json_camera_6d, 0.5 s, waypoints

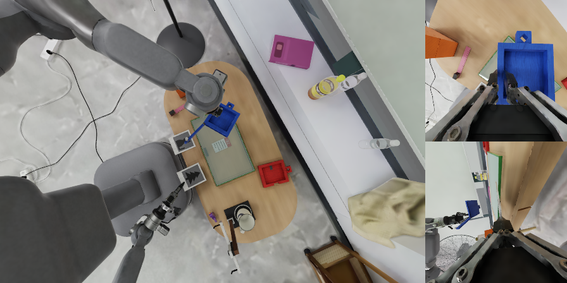R -152 217 775, 60 -76 26, -14 22 97, 3. L -1 -135 668, 7 -6 100, 87 49 -3, 14. Camera 841, 0 -6 -100
{"right": {"position": [-0.152, 0.217, 0.775], "rotation": [0.789, 0.613, -0.029, -0.135, 0.220, 0.966], "gripper": 0.003}, "left": {"position": [-0.001, -0.135, 0.668], "rotation": [0.486, -0.870, -0.081, 0.871, 0.490, -0.031], "gripper": 0.014}}

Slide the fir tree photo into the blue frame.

{"right": {"position": [-0.106, 0.162, 0.658], "rotation": [0.929, 0.364, 0.068, -0.171, 0.259, 0.951], "gripper": 0.000}, "left": {"position": [0.000, -0.135, 0.668], "rotation": [0.486, -0.870, -0.082, 0.872, 0.489, -0.031], "gripper": 0.000}}
